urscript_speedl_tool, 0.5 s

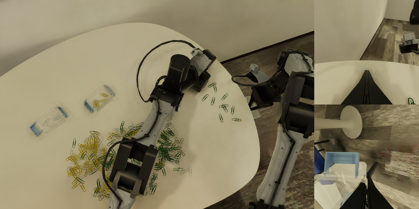R 313 1169 461, -46 86 -21, 83 50 26, 2. L 164 1088 574, 67 39 63, 68 -1 -73, 0. Camera 1100, 0 93 37, 100 0 0

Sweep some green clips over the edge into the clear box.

speedl(in_tool([0.000, 0.000, 0.000, 0.00, 0.00, 0.00]), a=5) # right
rq_move(255) # right
speedl(in_tool([0.004, 0.042, 0.003, 0.18, 0.05, -0.03]), a=5) # left
rq_move(255) # left
